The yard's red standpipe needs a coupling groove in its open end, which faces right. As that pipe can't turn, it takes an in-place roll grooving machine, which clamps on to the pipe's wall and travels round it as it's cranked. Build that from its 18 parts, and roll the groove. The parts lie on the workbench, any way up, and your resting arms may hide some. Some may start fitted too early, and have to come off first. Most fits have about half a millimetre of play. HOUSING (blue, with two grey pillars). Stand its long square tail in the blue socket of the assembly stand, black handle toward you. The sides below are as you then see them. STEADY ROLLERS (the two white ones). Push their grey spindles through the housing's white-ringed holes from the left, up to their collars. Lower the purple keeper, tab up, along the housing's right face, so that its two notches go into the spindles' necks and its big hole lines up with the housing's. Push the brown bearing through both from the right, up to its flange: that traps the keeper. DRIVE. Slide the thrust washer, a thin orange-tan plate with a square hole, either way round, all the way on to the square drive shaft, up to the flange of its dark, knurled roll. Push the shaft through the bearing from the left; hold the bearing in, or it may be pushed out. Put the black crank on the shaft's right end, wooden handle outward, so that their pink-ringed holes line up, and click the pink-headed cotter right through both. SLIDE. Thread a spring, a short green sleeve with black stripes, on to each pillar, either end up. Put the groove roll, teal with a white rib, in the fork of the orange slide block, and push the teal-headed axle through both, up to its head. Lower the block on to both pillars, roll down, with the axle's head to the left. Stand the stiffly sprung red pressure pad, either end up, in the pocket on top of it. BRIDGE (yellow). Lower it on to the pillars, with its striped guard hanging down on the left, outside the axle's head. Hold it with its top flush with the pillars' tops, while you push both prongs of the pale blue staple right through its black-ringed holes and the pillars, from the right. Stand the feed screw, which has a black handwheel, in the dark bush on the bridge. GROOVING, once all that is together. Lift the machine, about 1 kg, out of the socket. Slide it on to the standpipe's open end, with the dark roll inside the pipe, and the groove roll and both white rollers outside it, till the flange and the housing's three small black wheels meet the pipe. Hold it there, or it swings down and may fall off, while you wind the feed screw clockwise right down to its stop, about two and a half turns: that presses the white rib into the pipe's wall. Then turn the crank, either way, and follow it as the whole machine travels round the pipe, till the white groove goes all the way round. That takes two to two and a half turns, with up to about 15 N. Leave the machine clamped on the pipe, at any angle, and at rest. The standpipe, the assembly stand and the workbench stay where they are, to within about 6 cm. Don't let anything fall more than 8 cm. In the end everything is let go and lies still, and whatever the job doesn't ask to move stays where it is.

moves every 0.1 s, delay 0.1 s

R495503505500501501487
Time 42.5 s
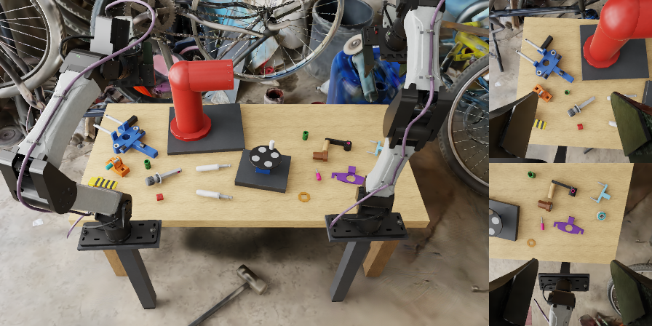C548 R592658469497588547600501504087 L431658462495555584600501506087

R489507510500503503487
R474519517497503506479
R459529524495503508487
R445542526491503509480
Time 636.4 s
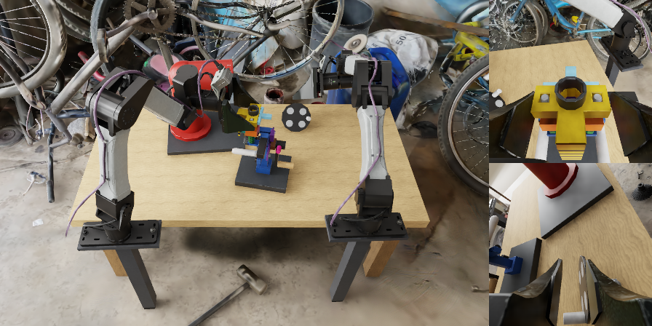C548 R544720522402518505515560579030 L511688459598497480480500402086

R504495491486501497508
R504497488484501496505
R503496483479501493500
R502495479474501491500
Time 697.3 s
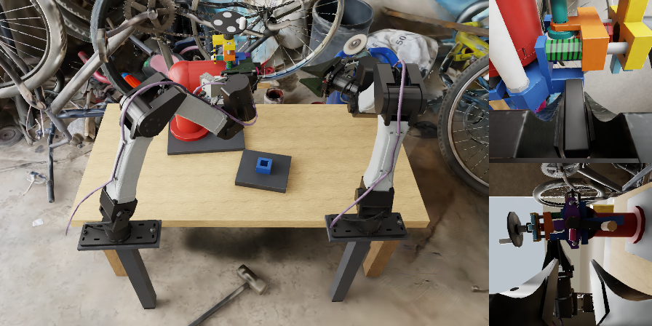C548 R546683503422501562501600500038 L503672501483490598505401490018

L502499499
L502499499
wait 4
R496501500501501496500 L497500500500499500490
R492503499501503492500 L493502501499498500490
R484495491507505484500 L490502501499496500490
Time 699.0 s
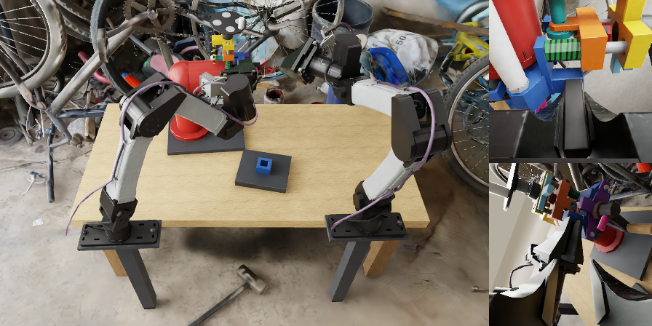C548 R522660488427511568554569547038 L503672501482489598507401491018

R480462501528505459500 L485505504498494500490
R483457505529505459500 L486506504498494500490
R483457509530504458500 L486505503498494500490
R479456518529505462500 L486505503498494500490
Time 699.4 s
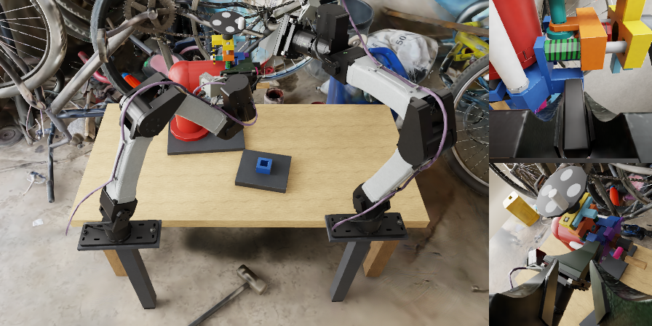C548 R514640486430509571569534564038 L503672501482489598507401490018

R475458525529505466500 L486505504498494500490
R472480530522504476500 L486505503498494500490
R472497532516504485500 L486505503498494500490
R479518527506503490500 L487505503498494500490
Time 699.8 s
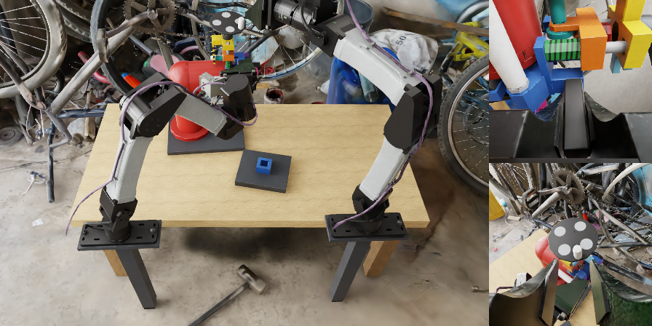C548 R505627492433507574574500568038 L503672501482489598507401490018

R483520521502502494500 L487505503498494500490
R489507513503501498500 L487505503498494500490
R493497508504501500500 L487505503498494500490
R493495507504501501500 L487505503498494500490
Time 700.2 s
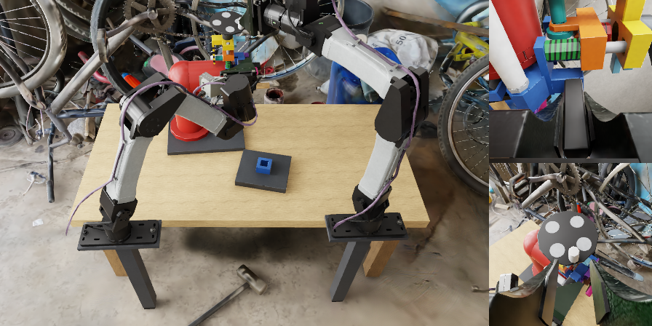C548 R502634496434512574574497567038 L503672501482489598507401490018

R493495507504501501500 L487505503498494500490
R493495507504501501500 L487505503498494500490
R493495507504501501500 L487505503498494500490
R493496506503501501500 L487505503498494500490
R495497504 L487505503498494500490
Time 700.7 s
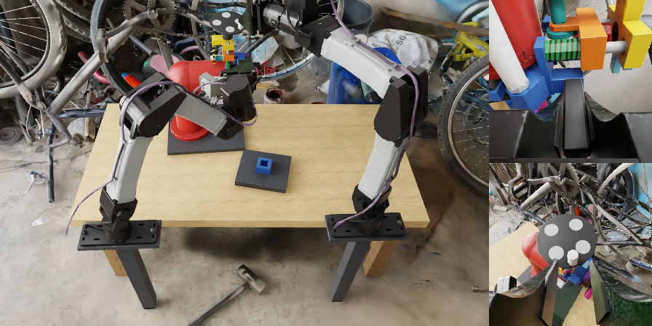C548 R501634497434510574574496567038 L503672501482489598507401490018

R498495502 L487505503498494500490
R500494500 L487505503498494500490
R500496499 L487505503498494500490
L487505503498494500490
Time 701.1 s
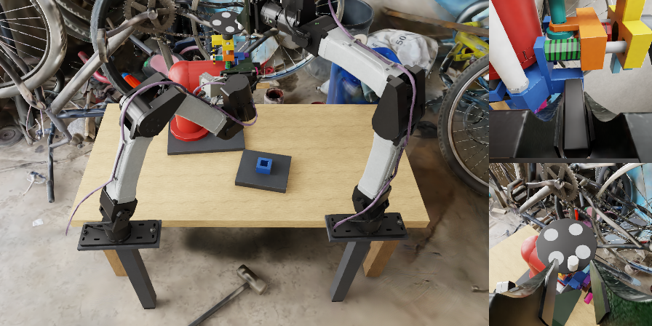C548 R501632497434508575575495566038 L503672501482489598507401490018

L487505503498494500490
L487505503498494500490
L487505503498494500490
L487505503498494500490
L487505503498494500490
L487505503498494500490
L487505503498494500490
L487505503498494500490
L487505503498494500490
R499503501500500499500 L487505503498494500490
R498505502501500499500 L487505503498494500490
R496507504 L487505503498494500490
R495510506 L487505503498494500490
R493515509 L487505503498494500490
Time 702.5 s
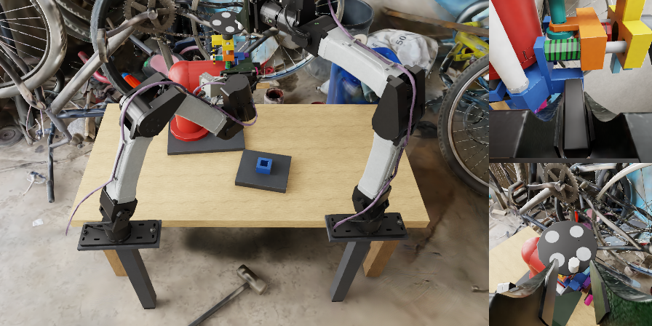C548 R500631497434507575575495566038 L503672501482489598507401490018

R492519511 L487505503498494500490
R491523512 L487505503498494500490
R491523512 L487505503498494500490
R493522511 L487505503498494500490
